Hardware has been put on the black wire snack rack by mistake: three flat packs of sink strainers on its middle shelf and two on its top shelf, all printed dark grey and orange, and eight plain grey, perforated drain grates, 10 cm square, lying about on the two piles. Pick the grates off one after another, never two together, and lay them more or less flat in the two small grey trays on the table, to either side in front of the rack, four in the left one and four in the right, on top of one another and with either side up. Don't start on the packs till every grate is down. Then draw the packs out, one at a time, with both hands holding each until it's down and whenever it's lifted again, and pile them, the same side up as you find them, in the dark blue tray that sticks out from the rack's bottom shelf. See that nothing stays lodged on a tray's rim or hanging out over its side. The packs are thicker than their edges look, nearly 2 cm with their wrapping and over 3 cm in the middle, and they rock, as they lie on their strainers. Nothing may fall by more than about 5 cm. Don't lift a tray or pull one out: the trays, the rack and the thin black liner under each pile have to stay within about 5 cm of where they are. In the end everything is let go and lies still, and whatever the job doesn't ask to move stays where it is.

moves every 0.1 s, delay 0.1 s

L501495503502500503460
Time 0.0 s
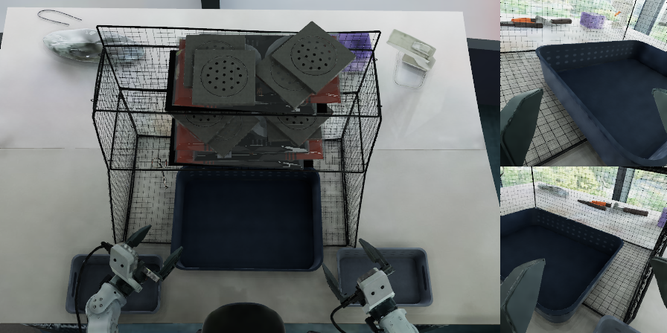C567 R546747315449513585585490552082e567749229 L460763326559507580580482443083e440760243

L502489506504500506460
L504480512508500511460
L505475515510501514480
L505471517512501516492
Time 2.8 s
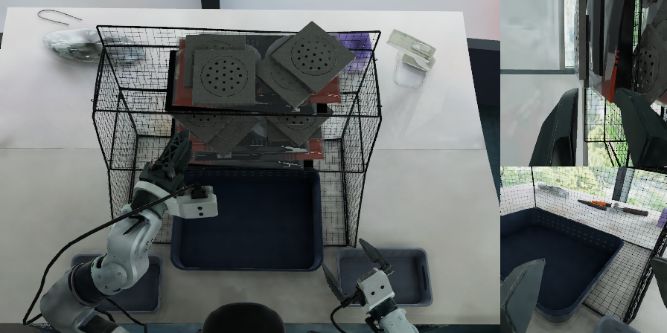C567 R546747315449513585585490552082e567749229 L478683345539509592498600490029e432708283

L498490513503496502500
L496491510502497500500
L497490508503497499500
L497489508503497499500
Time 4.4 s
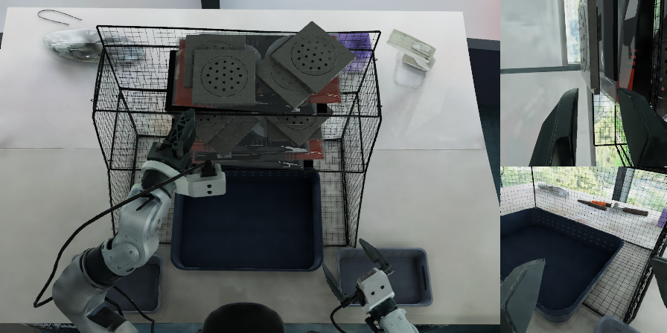C567 R546747315449513585585490552082e567749229 L479681352535509593495600493029e436706288

hold
hold
hold
L501501502
L502502505501500499500
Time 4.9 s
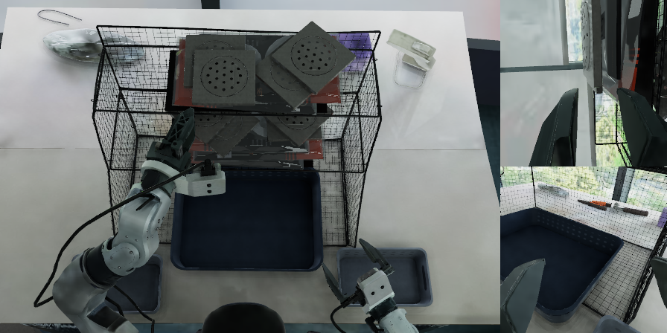C567 R546747315449513585585490552082e567749229 L479680352535509593495600492029e436706288

L503502507
L503502508
L503502509
L503502509
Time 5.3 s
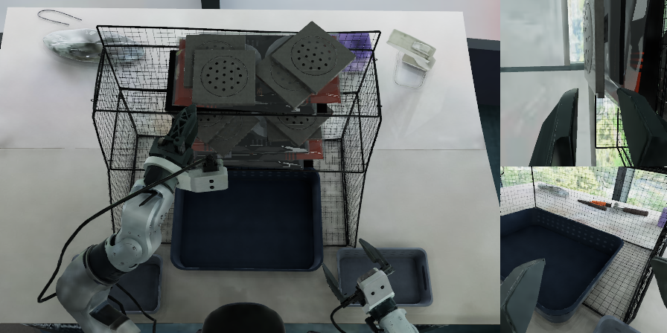C567 R546747315449513585585490552082e567749229 L480681354535508593497600493029e437707289

L503501508500500500500
L502501508
L503501507
L503500507
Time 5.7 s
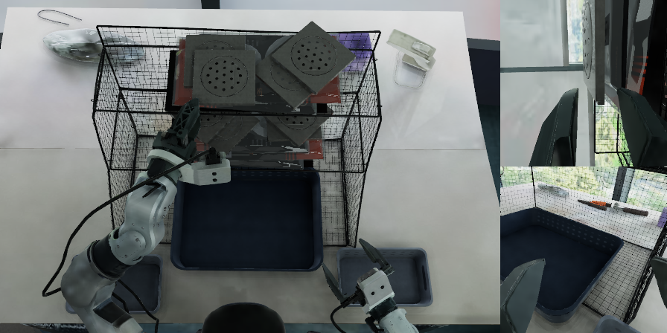C567 R546747315449513585585490552082e567749229 L481681357535508593497600493029e439707291

L503499507
L503499508
L502499505501500500472
L501499502502500500472
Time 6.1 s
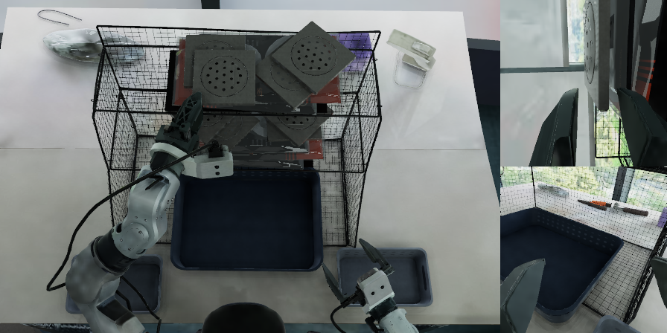C567 R546747315449513585585490552082e567749229 L482681360535508593497600493014e440707292

L501498500503500499486
L501498500504500499492
L500497500505500498492
L501495499506500498492
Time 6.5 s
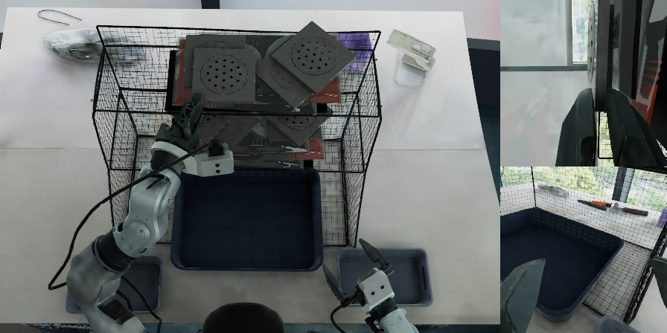C567 R546747315449513585585490552082e567749229 L482680360535503594499600497009e440707292

L500491497505500498492
L500486496506500498492
L500488496504501499492
L500491497503501499492
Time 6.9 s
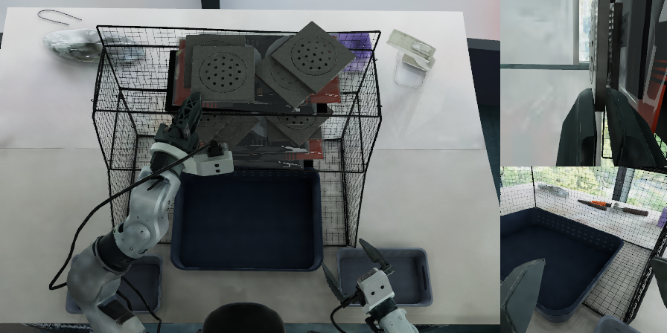C567 R546747315449513585585490552082e567749229 L482678360534499594500600501009e440708292

L501494497
L501496498
L501496498
L501496498
L501497499
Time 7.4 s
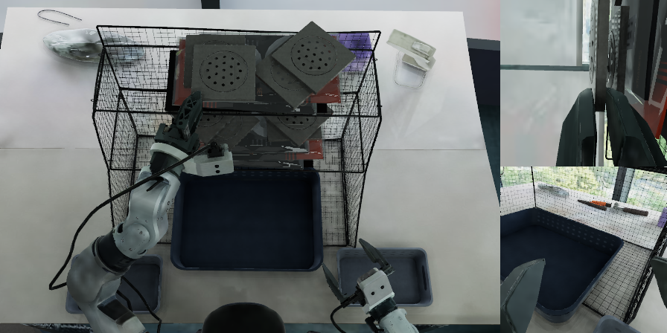C567 R546747315449513585585490552082e567749229 L482677359535498594500600502009e440708292

L500498499
hold
hold
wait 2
R500497504502499497460 L497500491
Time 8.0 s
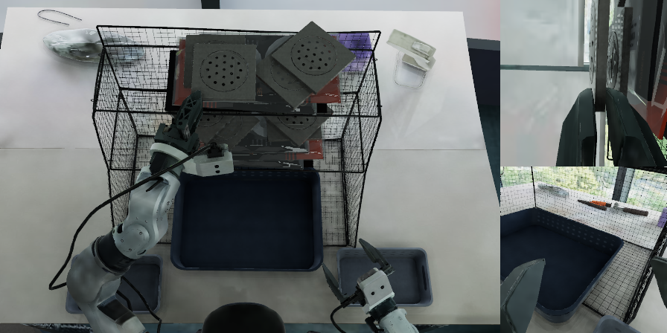C567 R546747315449513585585490552082e567749229 L482677359535497594501600503009e440708292

R501495508504499494460 L494499482501500499492
R502492515507499490460 L491502472502502498492
R502490519509498487480 L490506467501504496492
R503488523511498484492 L490509463502505495492
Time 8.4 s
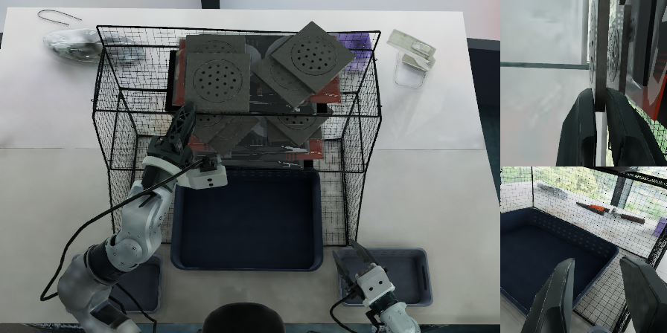C567 R545744319448511585582477553029e569750234 L479677351536494593503600505009e435710287

R504487524511499483500 L490510463503506494492
R504485525512499482500 L490514466503506495492
R504484524512499481500 L490514469502506495492
R504484524512499481500 L491514474502505496492
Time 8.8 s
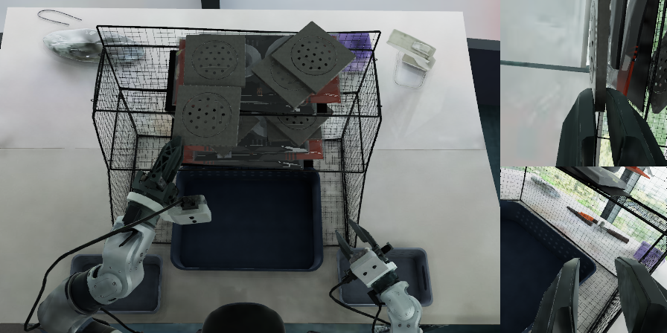C567 R546738328447509585573453550028e573749244 L474683339541491591509599506009e427716279

R504483524512499481500 L492513478502504497492
R503482525512500481500 L493513481502503498492
R503482525512500481500 L492513484502502499492
R502482525512500481500 L491516485501502499492
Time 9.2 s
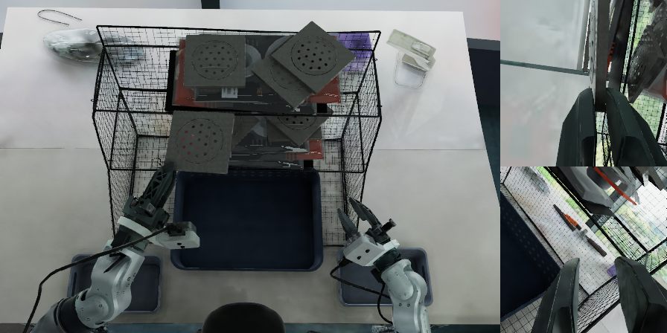C567 R546732336448508585559431543028e577746254 L471689333544489589512599506009e423724270

R502481526512500481500 L489519486
R501481526512500481500 L487524486500501501492
R502480526513500481500 L486527486500500502492
R501480526513501480500 L486531487499500503492
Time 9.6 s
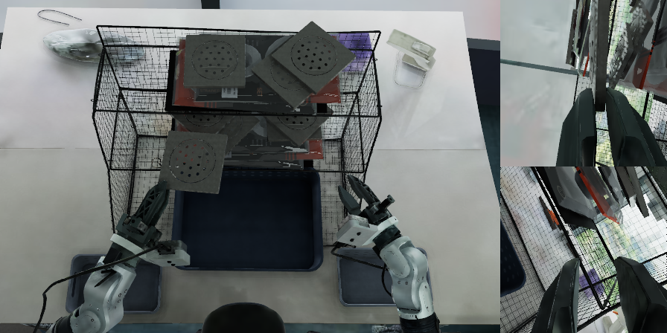C567 R545726345448507585540414532028e578742264 L467699328546490589514599503009e423735263

R501479525512501480500 L486533488498499504492
R500477525512501480500 L487535489497499505492
R500476525512501481500 L488537489496499505492
R499481522510502485500 L488538489495500505492
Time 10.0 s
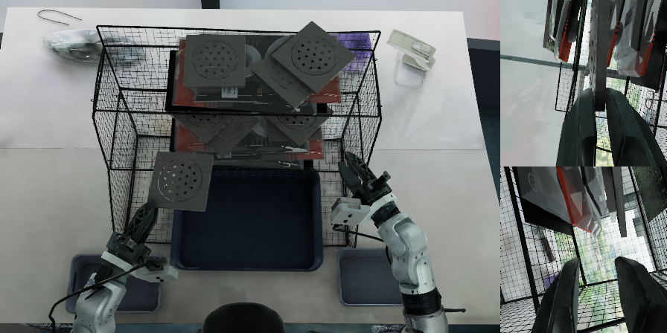C567 R543718354448506585519403518028e578737273 L461710324544494590512599500009e426745252

R500485519507502488500 L488539489494500505492
R499487516505502492500 L487539488493500505492
R499487514504501494500 L488539487492500504492
R499490512503501496500 L487539486491500504492
